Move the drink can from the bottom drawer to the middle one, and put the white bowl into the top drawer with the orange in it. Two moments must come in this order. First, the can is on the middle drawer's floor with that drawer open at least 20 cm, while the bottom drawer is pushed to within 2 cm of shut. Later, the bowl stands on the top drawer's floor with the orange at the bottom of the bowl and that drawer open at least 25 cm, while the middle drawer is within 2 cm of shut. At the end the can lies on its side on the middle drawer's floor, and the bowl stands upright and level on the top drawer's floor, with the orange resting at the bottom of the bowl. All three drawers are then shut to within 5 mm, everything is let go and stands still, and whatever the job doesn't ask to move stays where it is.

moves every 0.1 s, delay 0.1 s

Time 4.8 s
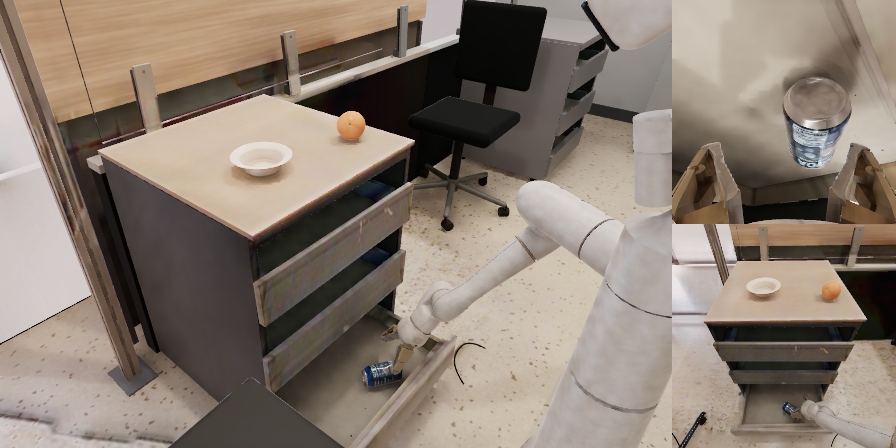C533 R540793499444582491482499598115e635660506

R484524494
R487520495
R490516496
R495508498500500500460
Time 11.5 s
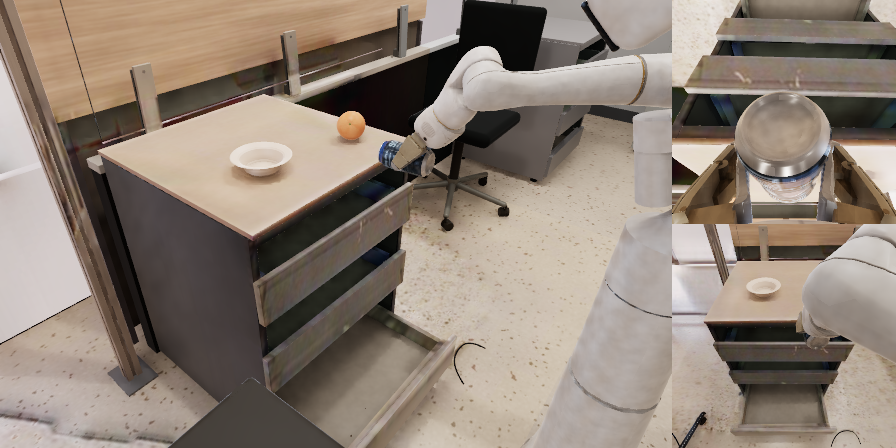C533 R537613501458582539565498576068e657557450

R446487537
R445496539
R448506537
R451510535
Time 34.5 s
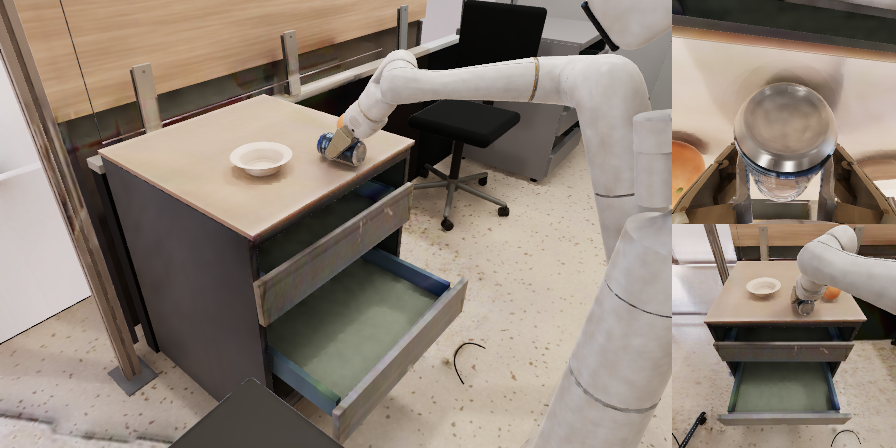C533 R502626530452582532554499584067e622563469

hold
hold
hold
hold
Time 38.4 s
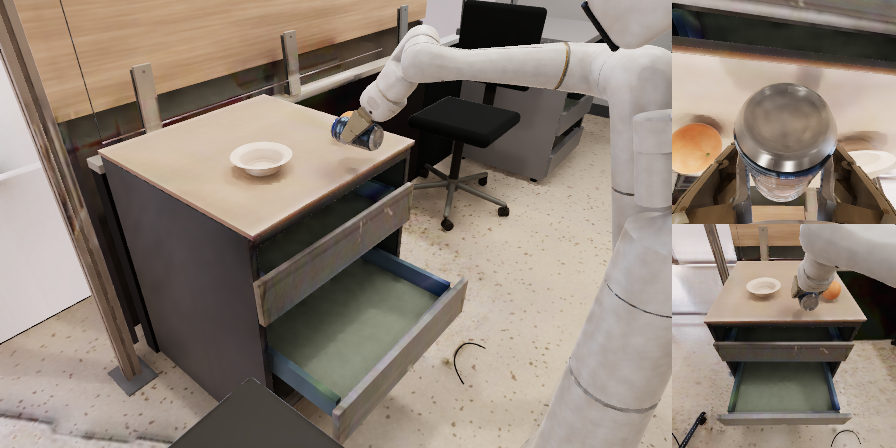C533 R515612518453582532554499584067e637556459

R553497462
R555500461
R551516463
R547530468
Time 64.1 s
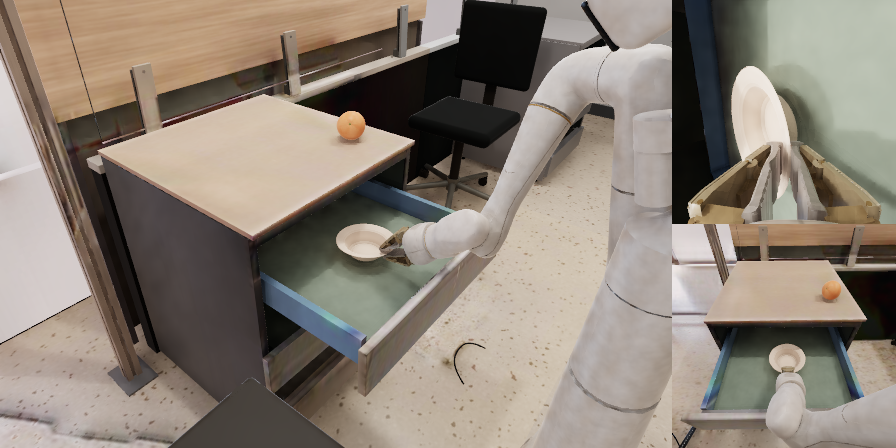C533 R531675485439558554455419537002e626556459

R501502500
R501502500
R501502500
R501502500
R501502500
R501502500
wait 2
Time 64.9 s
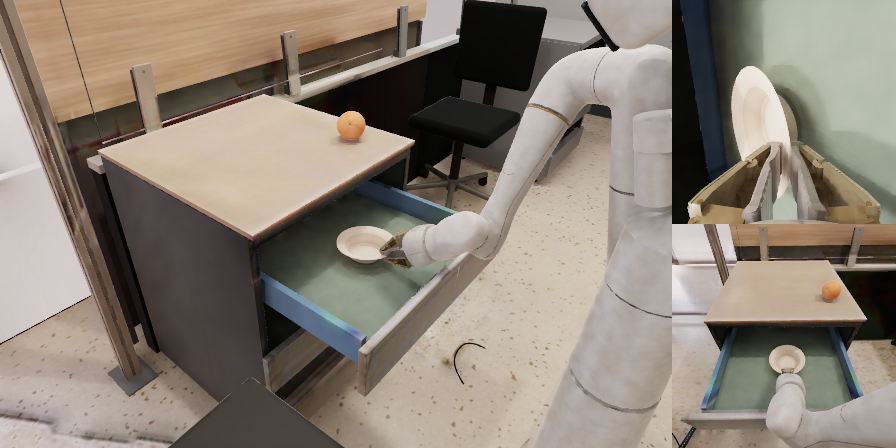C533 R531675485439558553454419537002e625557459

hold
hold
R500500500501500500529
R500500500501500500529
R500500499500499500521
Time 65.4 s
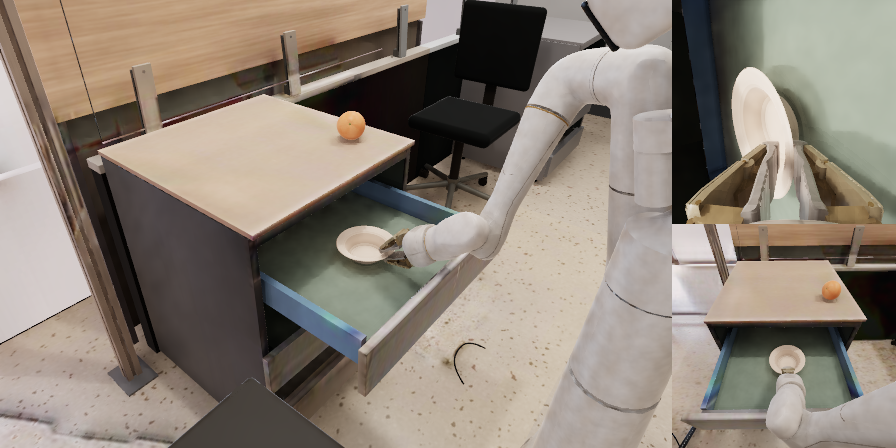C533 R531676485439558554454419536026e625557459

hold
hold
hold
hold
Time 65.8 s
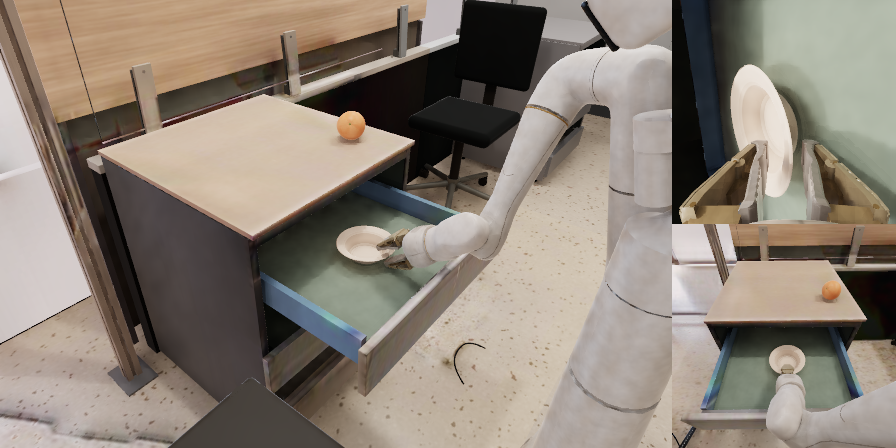C533 R531676485439558553454419536030e627556458

R508492494
R516484487
R519475486
R519471489
R517460501
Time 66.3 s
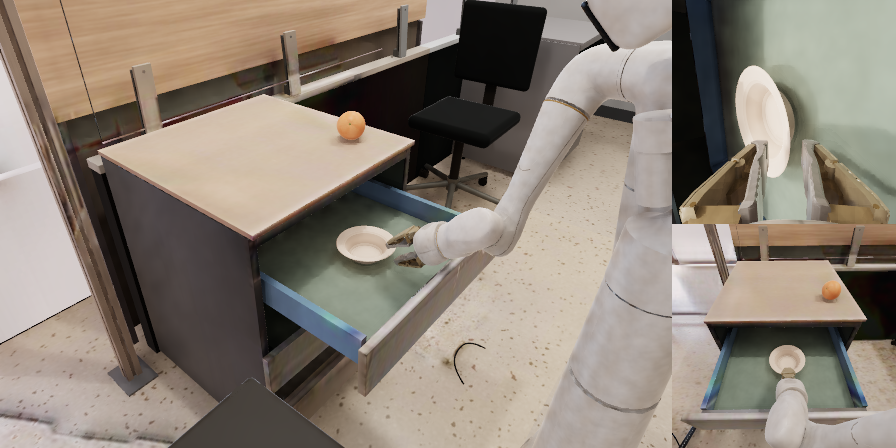C533 R538668480439559553454419536030e638552451

R515450511
R513442521500503503540
R512441524498504503540
R509446526488516508540
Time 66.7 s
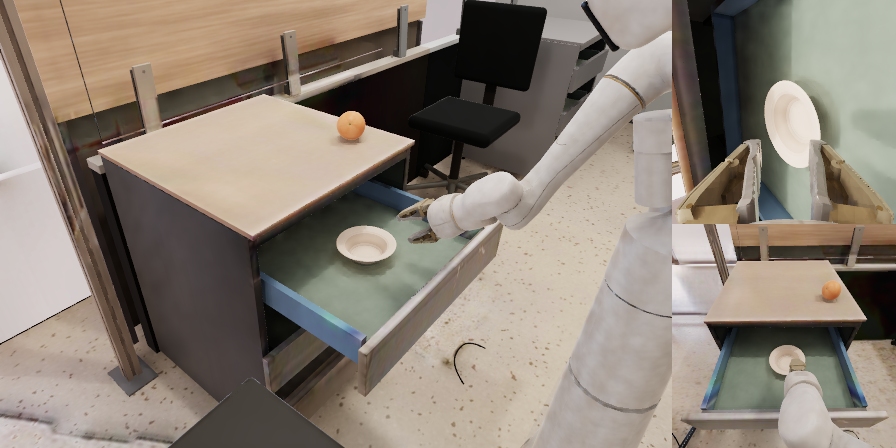C533 R544649485440560552453420538063e656549439

R506451527478527514540
R503455526475529515540
R503456528475529514539
R502457528475529514523
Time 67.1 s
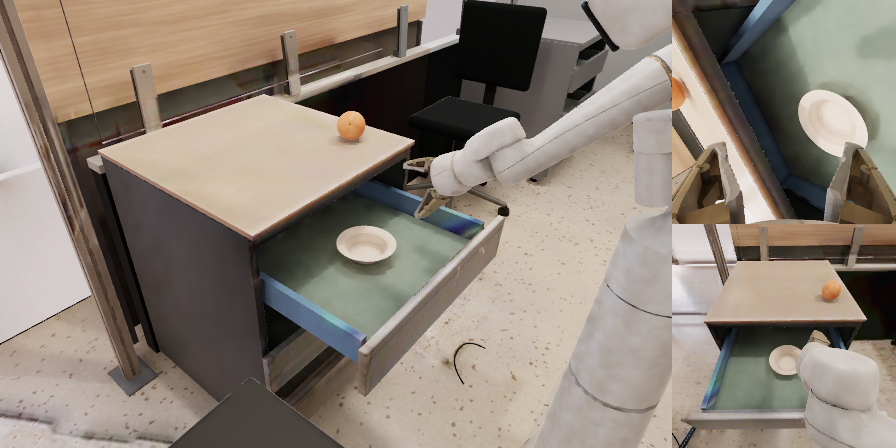C533 R546630496449567553492435575120e665548434

R501460528474529514510
R499463529474529514500
R497466530474529514500
R494472531474528513500
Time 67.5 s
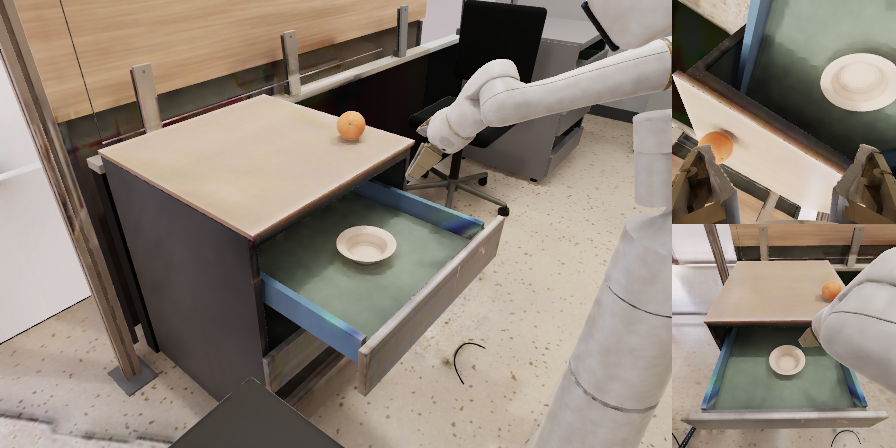C533 R547615507456577546539470587130e663549438

R491475532474528513500
R485480537483519509500
R481483541492509504500
R473491547496503501500
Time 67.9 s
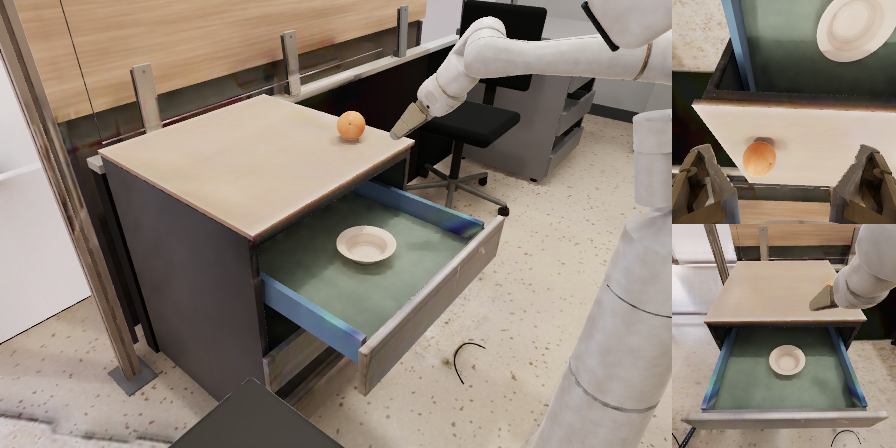C533 R543605522457582539565497576130e653551448

R467496553
R463505554
R462508553
R466509544
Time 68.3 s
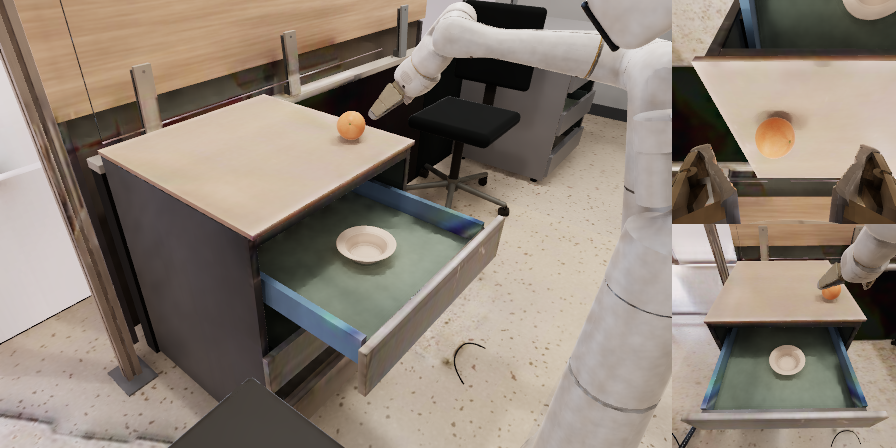C533 R530603544457582539565498576130e638556461

R470509537
R479507526
R485506517
R492503508
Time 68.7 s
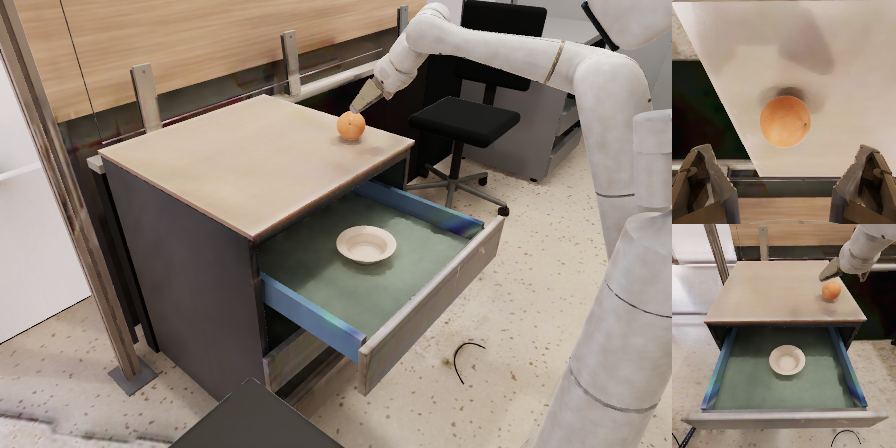C533 R522605556457582538565498576130e626562469

R496502502
hold
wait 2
R494510504
R489520508
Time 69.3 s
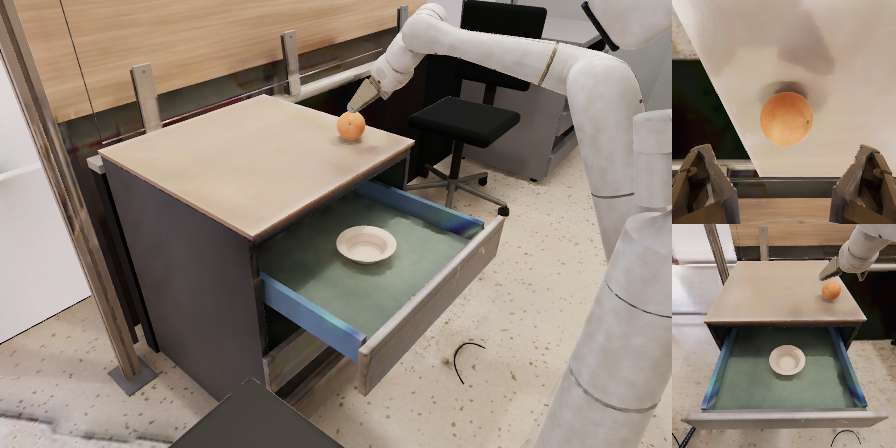C533 R520606557457582538565499576130e623564471

R486527510
R486527511
R485527512
R485527512
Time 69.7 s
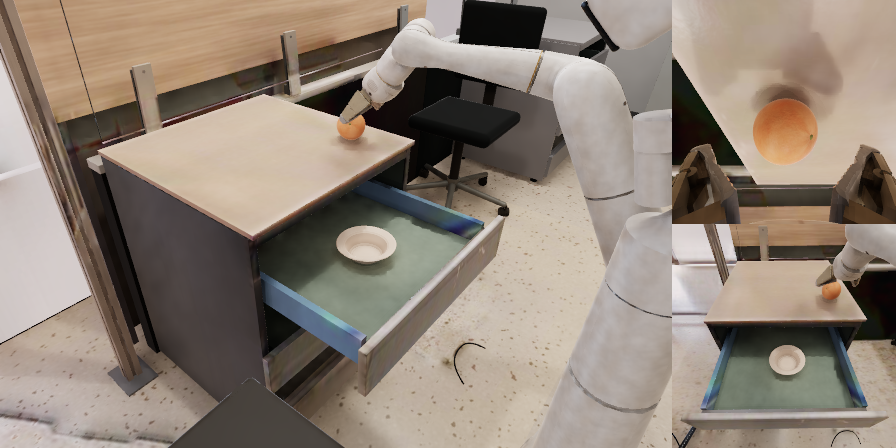C533 R515617561457582538565499576130e618568475

R488523510
R491519508
R495510505500500500460
R498504502500500500460
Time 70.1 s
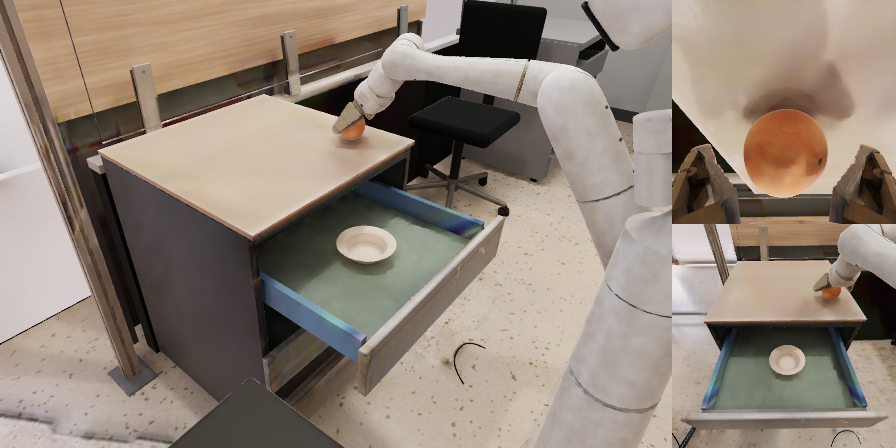C533 R511624564457582537565499576117e614571477

R499500500501500501460
R500499500501500500460
R501499500500500500460
R501499500500500500460
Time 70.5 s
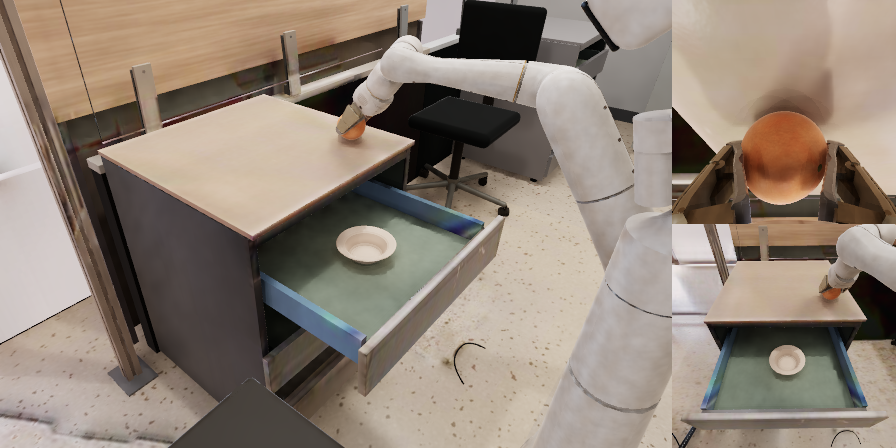C533 R511624564457582538565498576073e614571477

R500499500500500500460
R500499500500500500460
R500499501500500500460
hold
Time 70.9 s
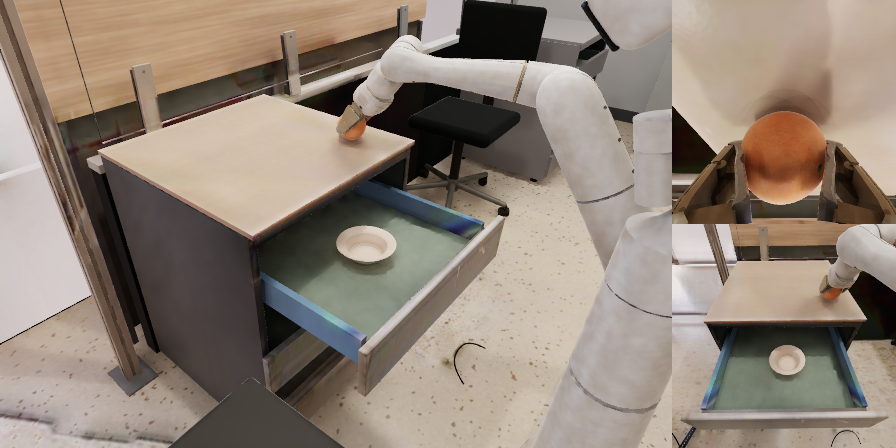C533 R511624564457582538565498576072e614571477

hold
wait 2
R504488496
R509477493
R511466491
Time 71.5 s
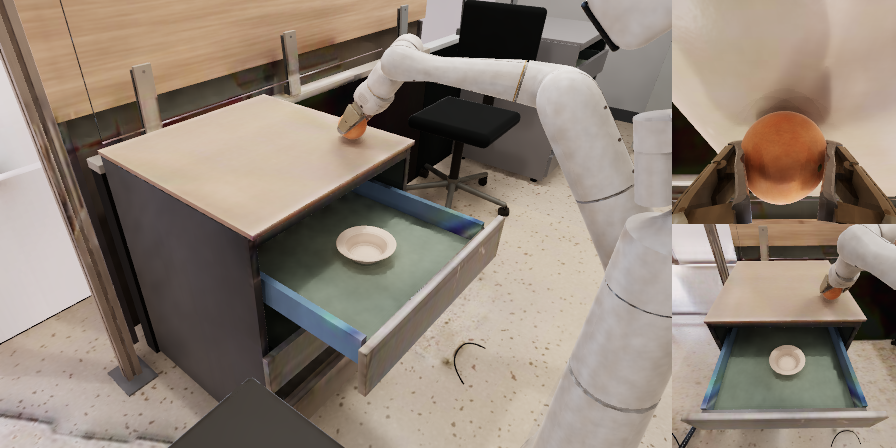C533 R513621563458583537565498576072e615570477

R511463490
R508469491
R506477493
R502488496
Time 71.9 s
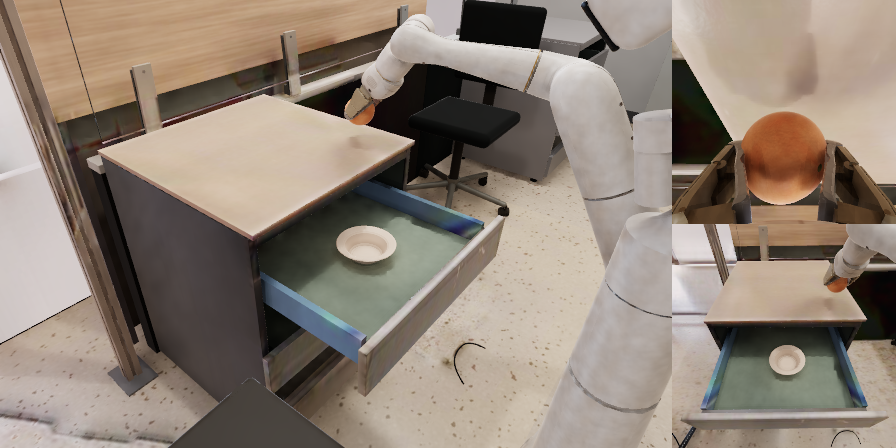C533 R517611560458583538565498576072e618567474

R500493498
R499497498
R499497498
R499497498
R499497499
R500497499
R500498499
R500498499
hold
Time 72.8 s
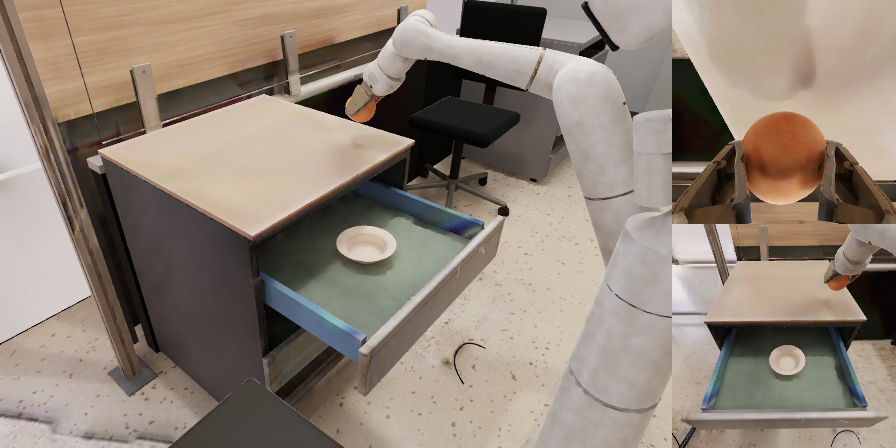C533 R517609560457582538565498576072e621565472

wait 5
R507500487
R513499475
R523496459
R528495450
R532493443
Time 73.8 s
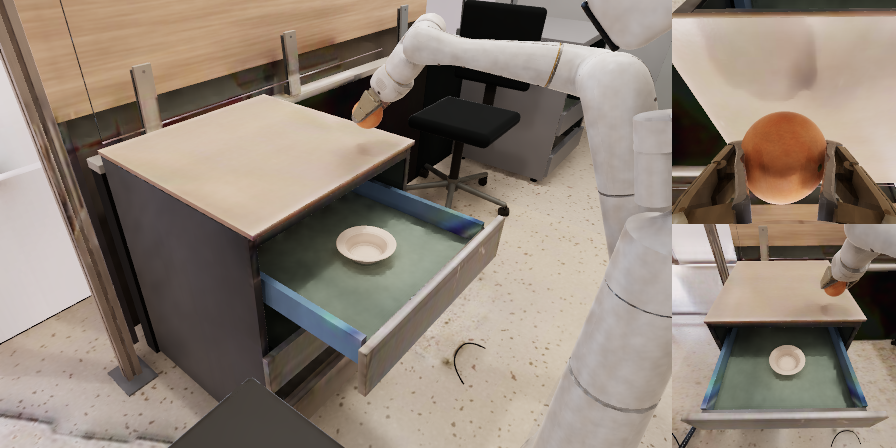C533 R524610544458583537565499576072e632559465

R533493442
R532495440
R531497440
R523510441
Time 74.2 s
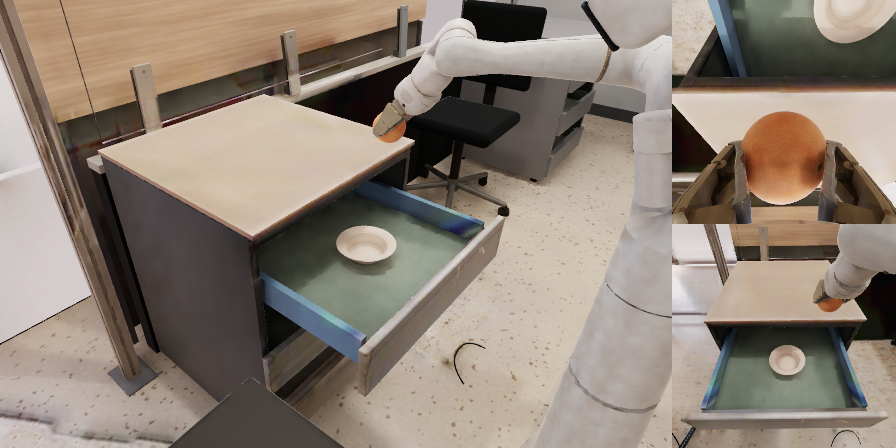C533 R535610519457583537565499576072e648552452

R516523443
R501541454
R489550466
R481559473
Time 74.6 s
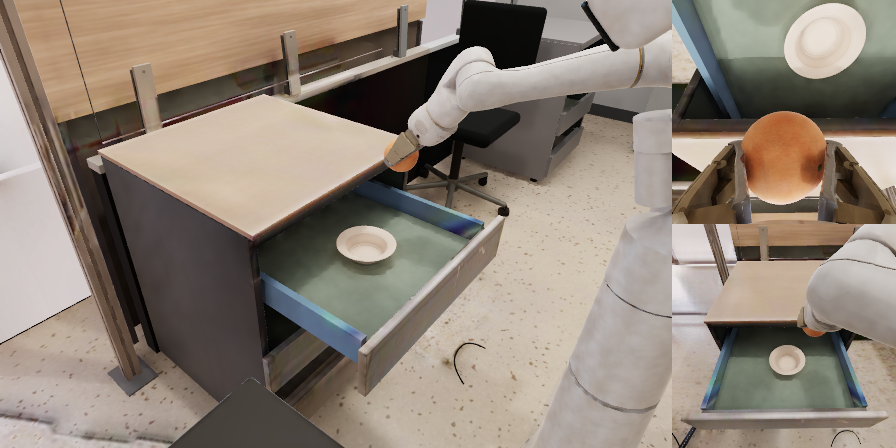C533 R537624501457582539566499575072e654550445

R477562475
R477561478
R478557480
R483546487
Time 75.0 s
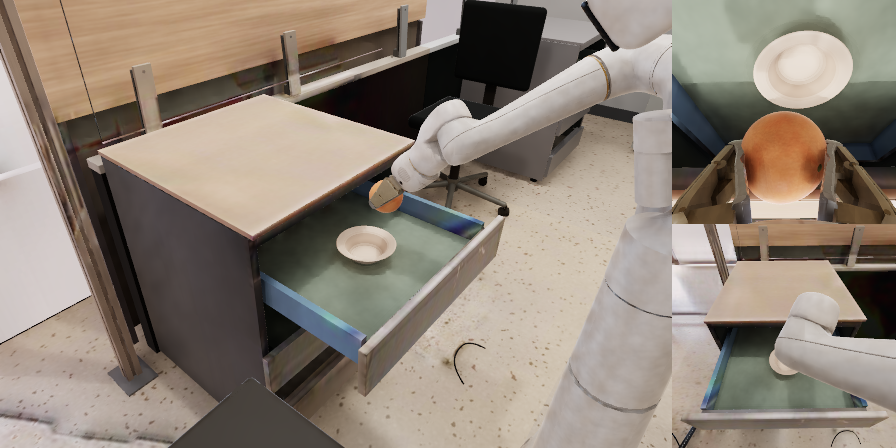C533 R528646493457581539566499575072e644552452

R488537493
R491530498
R492528500
R492526502
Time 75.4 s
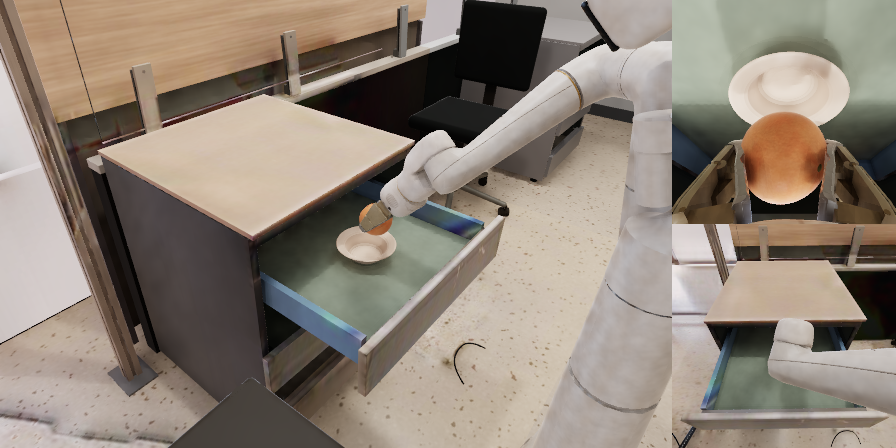C533 R523658491457582538565499576072e635555458

R493526504
R494526505
R494526505
R494524505
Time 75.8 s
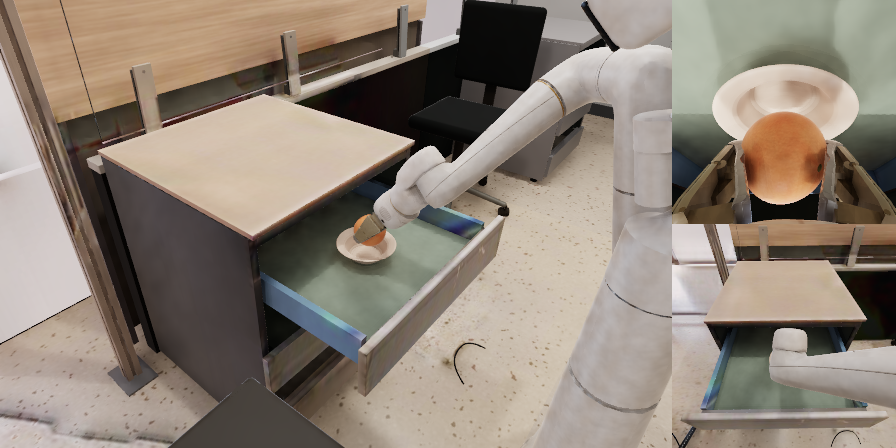C533 R520667493457582538565499576072e628558462

R495523505
R497514503
R499506501
hold
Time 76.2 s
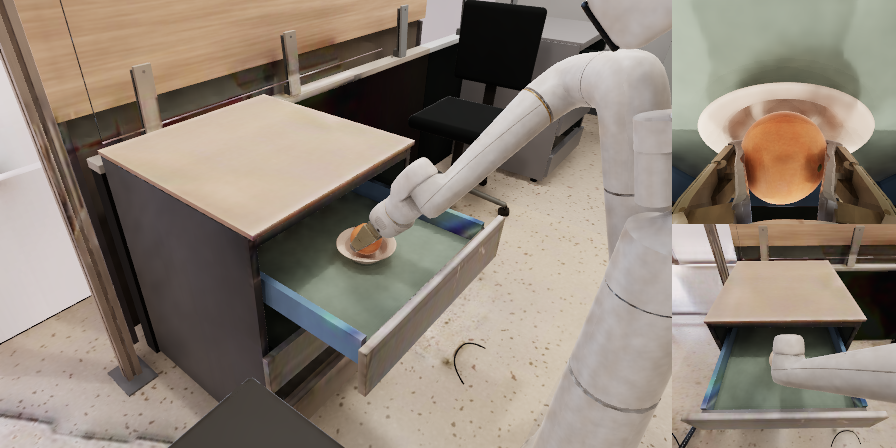C533 R519673494457582538565499576072e624560465

hold
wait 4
R500500500500500500531
R500500500500500500531
R500500500500500500526
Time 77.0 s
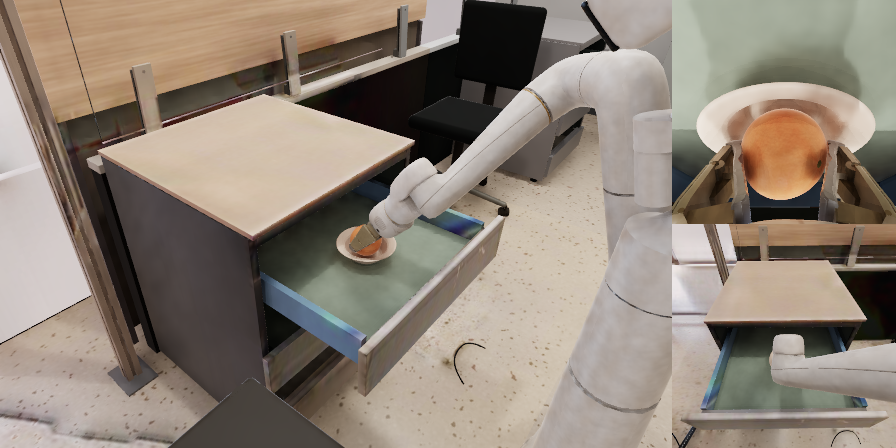C533 R519673494457582538565499576095e624560465

R501501500500500500507
hold
hold
hold
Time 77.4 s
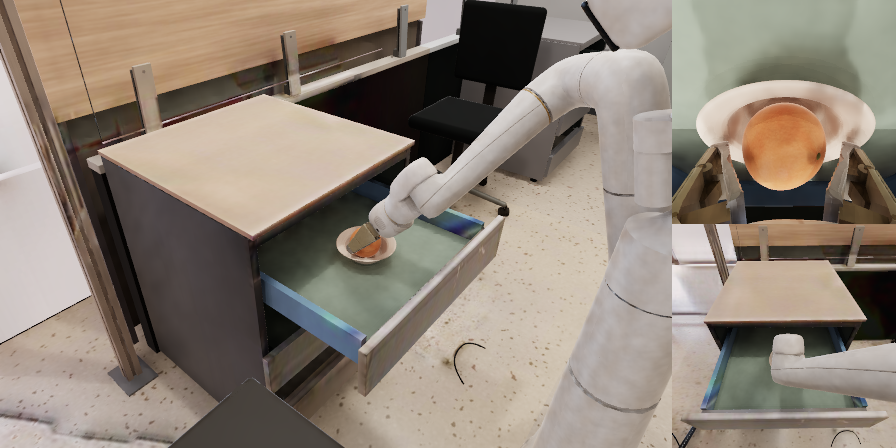C533 R519673495457582538565499576101e626559464

R508488494
R514476489
R519463485
R523460483
R532465480500500500460
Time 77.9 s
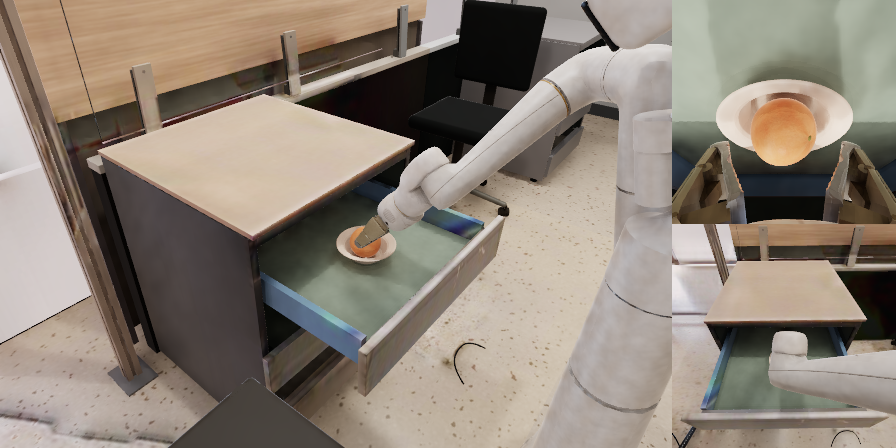C533 R526662488458583537565499576101e635555457

R540472479499500499460
R552483476498500497460
R560490474498500497460
R563493474498500497460
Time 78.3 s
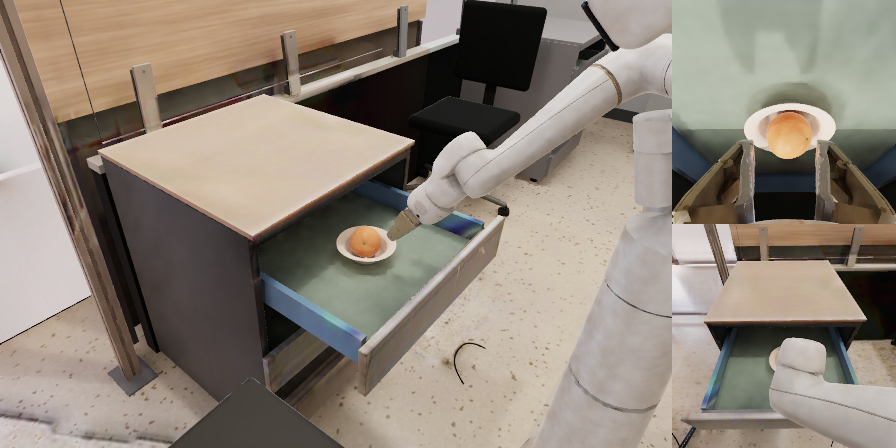C533 R545655477461586533564499577041e653550442

R563494475498501496460
R563494475498501496475
R563494474498501496493
R558508478499501497500
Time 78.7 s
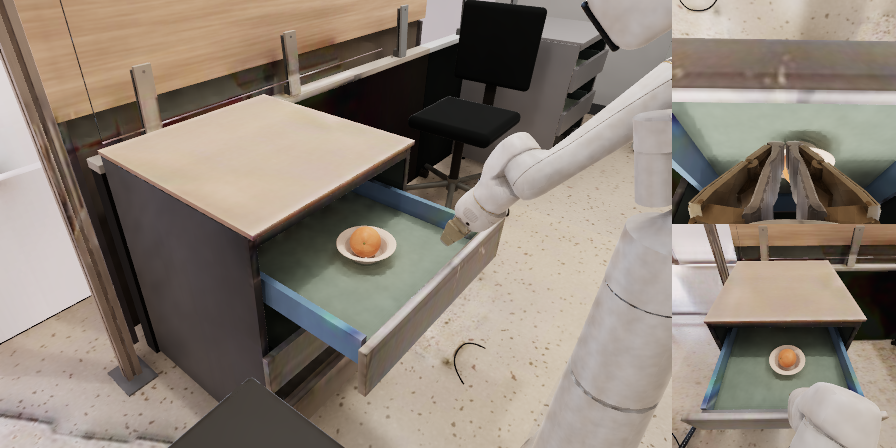C533 R571654465467590529564499577000e671548422

R551523481499501498500
R530539490
R511547498
R498539501
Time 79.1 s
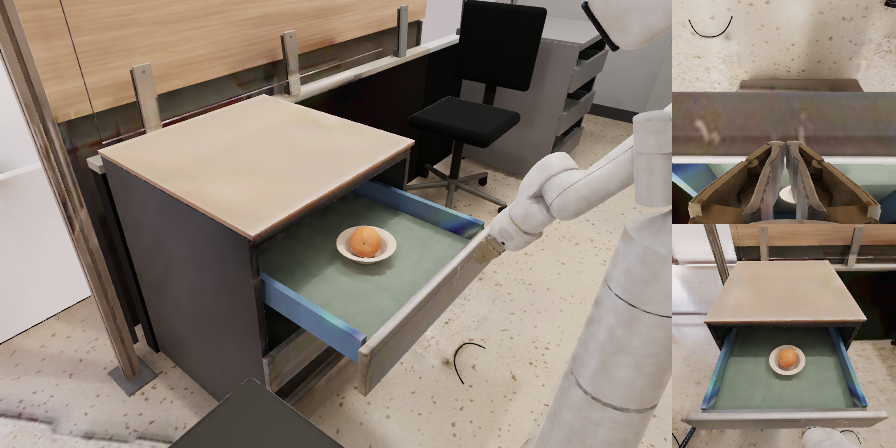C533 R583667461467590529566499575000e676548412

R492524505499498498500
R493511504
R498505501
hold
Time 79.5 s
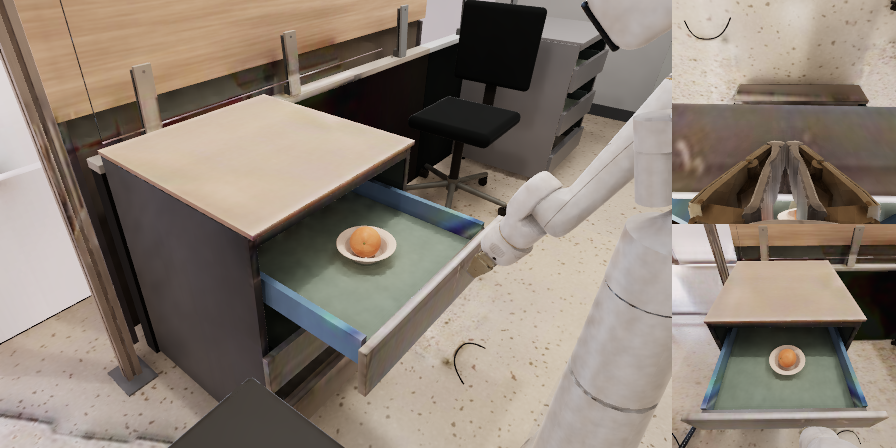C533 R581674462468591528564499577000e669547422

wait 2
R495500503
R491500507
R488500508
R488501508
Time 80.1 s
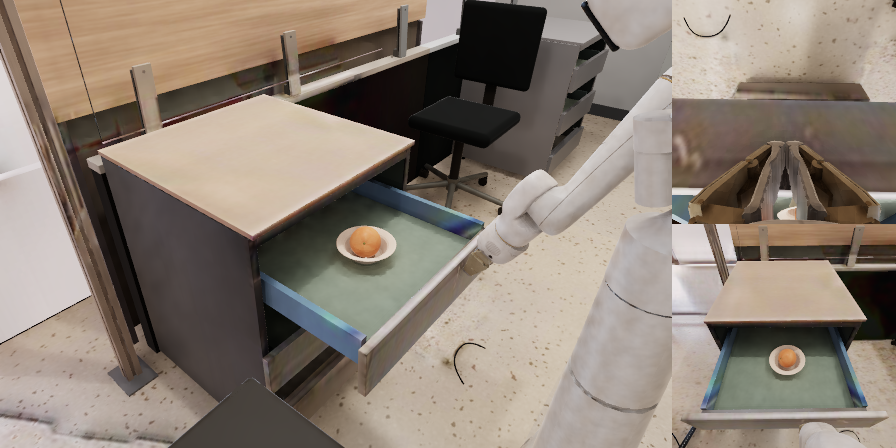C533 R578673465468591528564498577000e667547425

R486501510
R484501513500500501500
R476499518501500502500
R472500521501500502500
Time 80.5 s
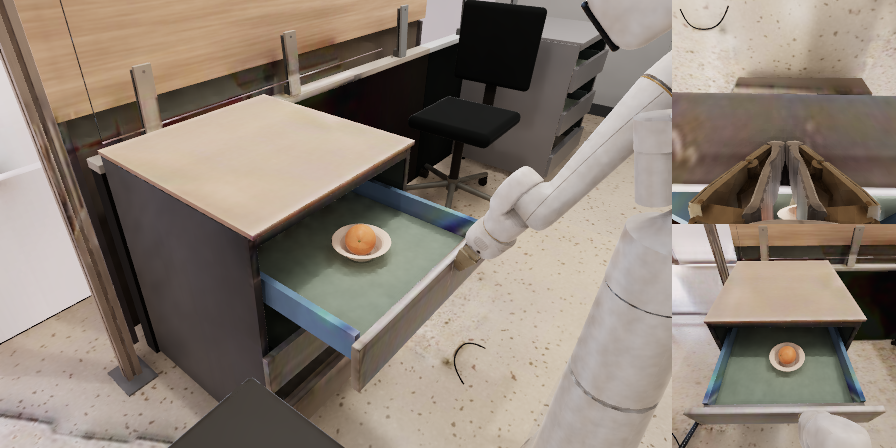C533 R572674471467590529564499576000e661548433

R465500526502500502500
R462500529502500503500
R459500531502500503500
R459501531501500503500
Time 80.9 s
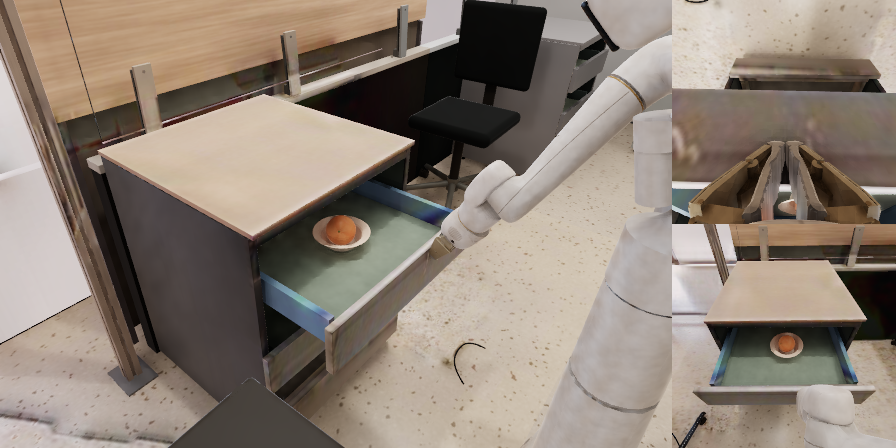C533 R558673483464588532564498577000e651550445

R457501532501500503500
R457501532502500503500
R458501531502500503500
R459501530502500503500
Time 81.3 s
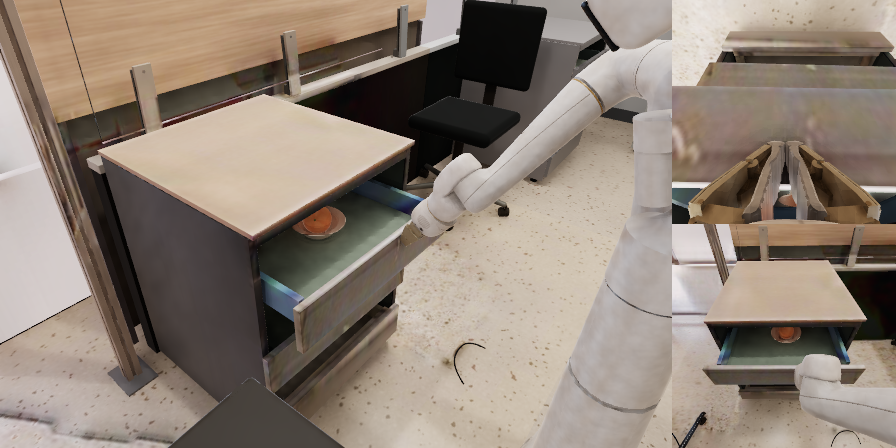C533 R541673497461585535565499576000e640554456

R463501528
R466501525501500502500
R473501520501500502500
R478501516501500502500
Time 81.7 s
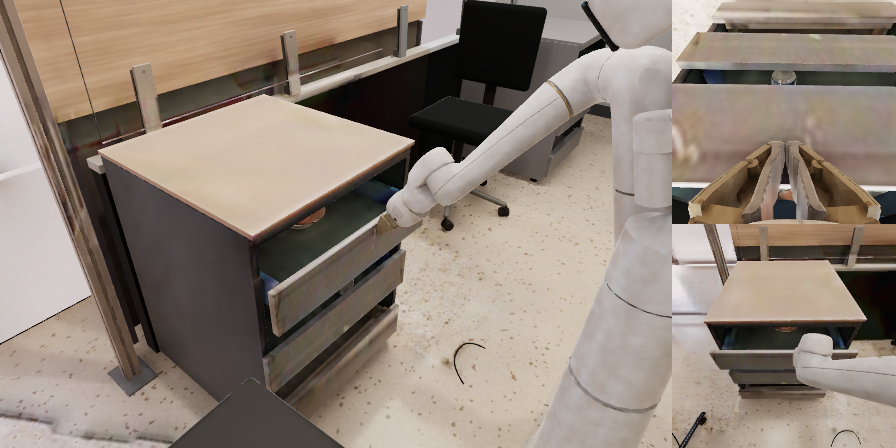C533 R528673507458583537565499576000e631558463

R484501511
R487500508
R490500507
R490500507
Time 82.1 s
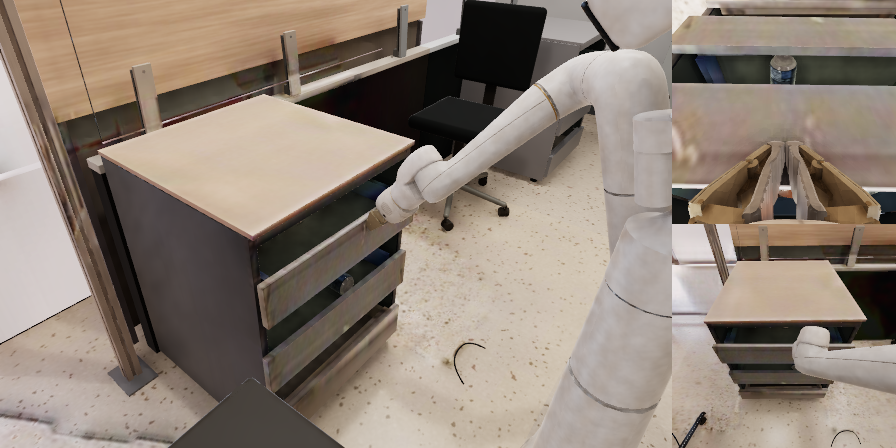C533 R523673511457582537565499576000e626560466

R494500504
R497500501
R506497493
R513495488
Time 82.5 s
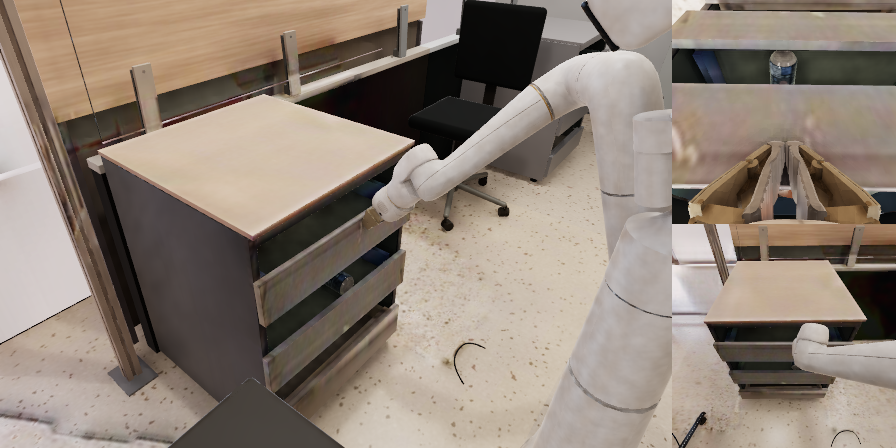C533 R523673512457582537565499576000e627560466

R519490485
R520488485
R516488489
R512490492
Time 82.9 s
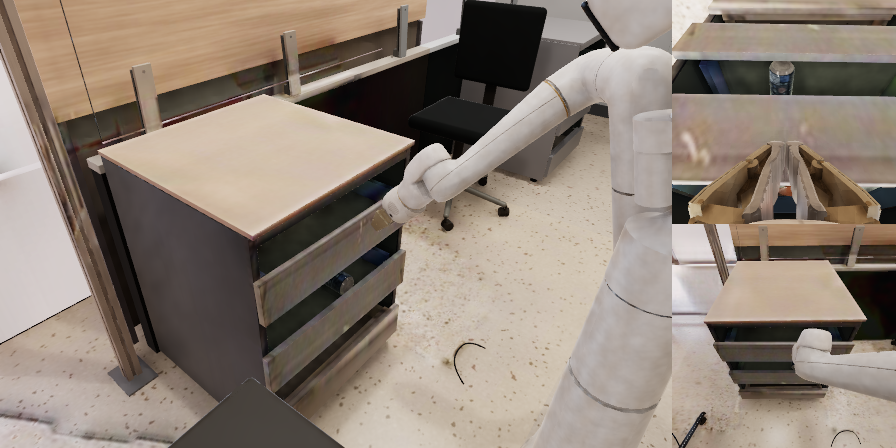C533 R529670506457582537565499576000e632558462

R507494496
R503497498
R502500499
hold
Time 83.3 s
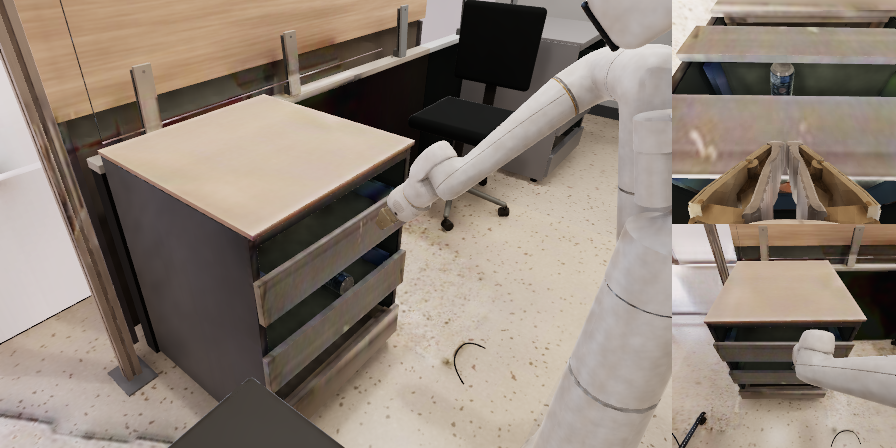C533 R531668505457582537565499576000e635556460

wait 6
R510493494501500500540
R519487487501500500540
R530477483501500500540
R537472482500500500540
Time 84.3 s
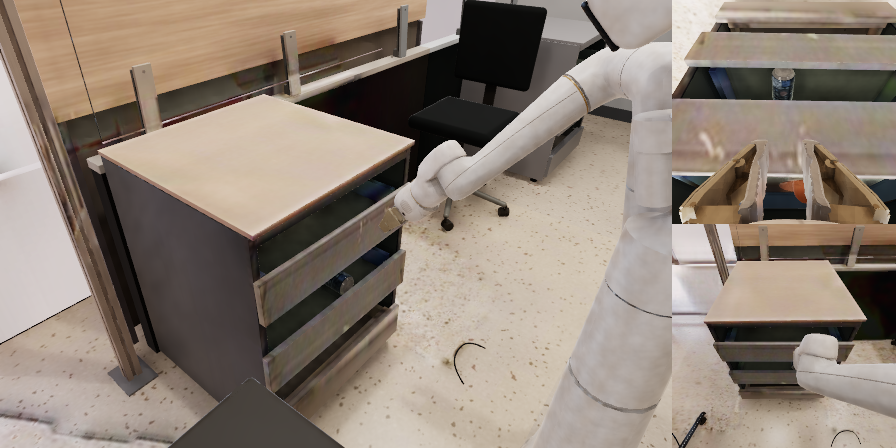C533 R538665500458583537565498576043e642554455

R536471485501500501540
R532474488501500501532
R523481491501500501516
R516486494501500501505
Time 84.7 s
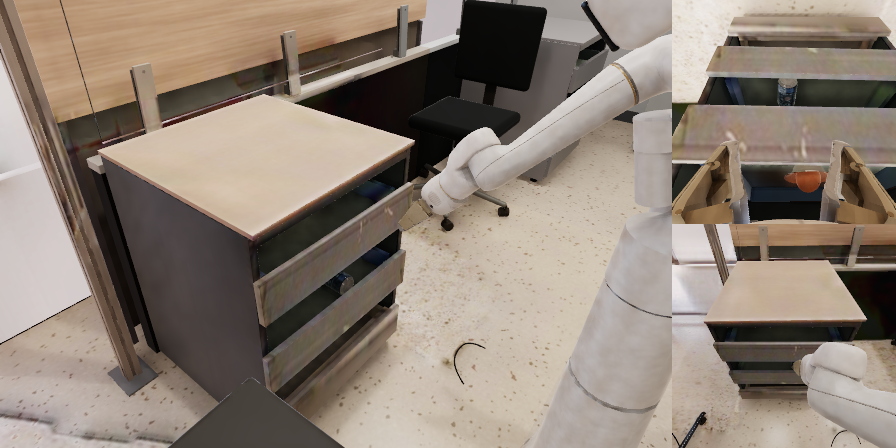C533 R551655494457582538565499576089e655550444

R507493496
R502497500
hold
hold
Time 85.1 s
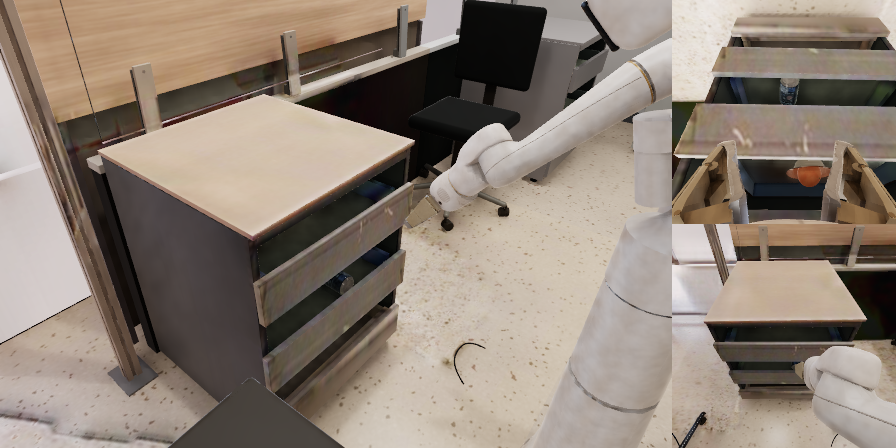C533 R552653493457582538565499576090e659549440

hold
hold
hold
hold
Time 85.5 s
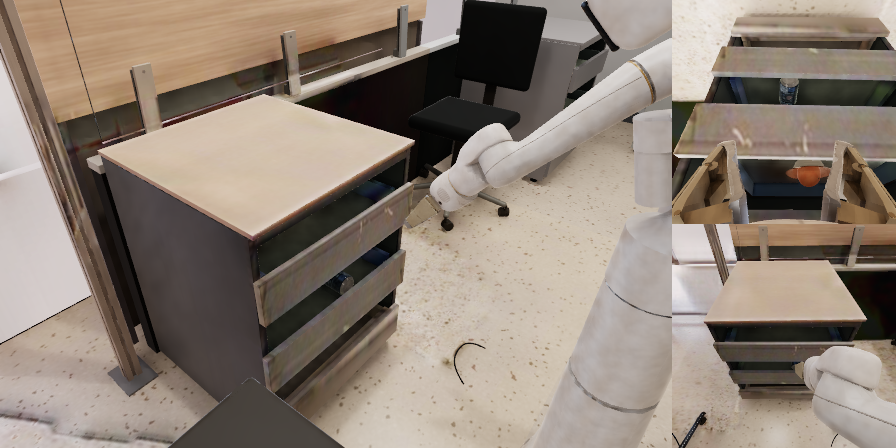C533 R552653493457582538565499576090e659549440

hold
hold
hold
hold
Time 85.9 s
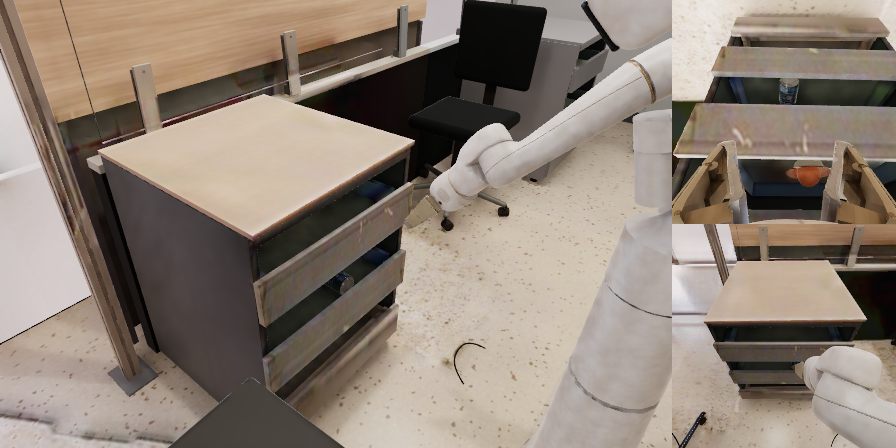C533 R552653493457582538565499576090e659549440

hold
hold
hold
hold
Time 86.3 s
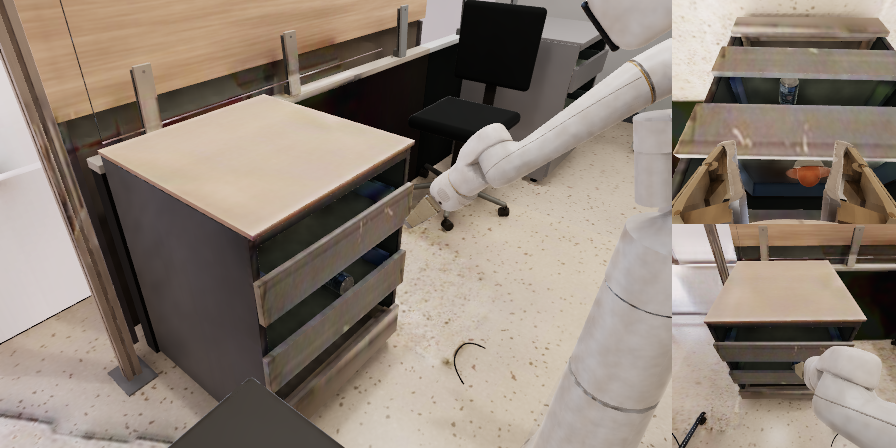C533 R552653493457582538565498576090e659549440

done
